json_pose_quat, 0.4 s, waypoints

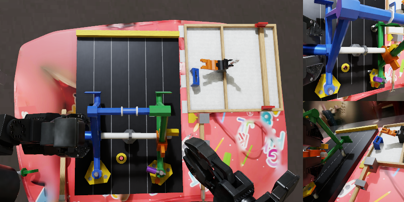R 294 -137 128, 66 51 -56, -63 -4 -78, 19. L 328 102 87, -1 -49 -87, -100 0 0, 21. Camera 301 7 858, 14 -8 -99, -1 -100 8
{"right": {"position": [0.294, -0.137, 0.128], "rotation": [0.452, -0.710, 0.524, -0.128], "gripper": 0.019}, "left": {"position": [0.328, 0.102, 0.087], "rotation": [0.181, 0.683, -0.685, 0.178], "gripper": 0.021}}

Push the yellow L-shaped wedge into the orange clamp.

{"right": {"position": [0.343, -0.175, 0.134], "rotation": [0.383, -0.720, 0.571, -0.091], "gripper": 0.028}, "left": {"position": [0.350, 0.101, 0.086], "rotation": [0.182, 0.683, -0.685, 0.179], "gripper": 0.004}}
